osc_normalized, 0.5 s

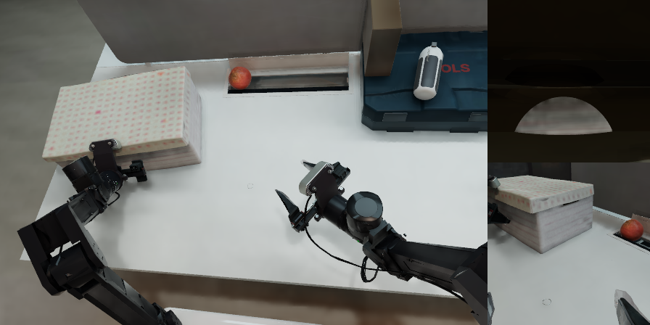R 340 56 159, 60 79 -11, 80 -61 0, 88. L 413 533 63, 76 12 -65, 16 -99 2, 84. Camera -4 -14 879, 46 22 -86, 12 -97 -19

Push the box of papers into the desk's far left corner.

[0.000, 0.000, 0.000, 0.000, 0.000, 0.000, -0.99, 0.328, 0.113, -0.004, 0.016, -0.081, -0.062, -0.92]
